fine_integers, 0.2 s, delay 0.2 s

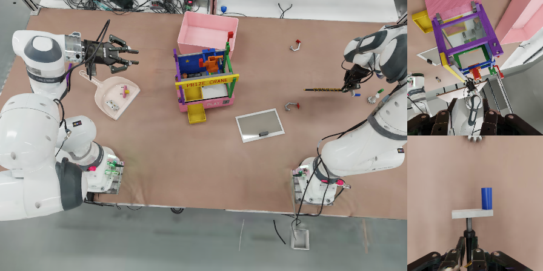R 440 -717 75, -20 -1 -98, -98 -4 20, 11. L 331 296 402, 25 -87 -43, 95 13 30, 33. Camera -207 10 1090, 32 1 -95, 5 -100 1
43982,-71690,7526,21574,-20676,-2110,1059,33097,29579,40164,15031,14250,-5992,3340

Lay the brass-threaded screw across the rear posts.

43809,-71715,7634,21452,-20667,-2107,20,33097,29588,40186,15036,14256,-5984,3379
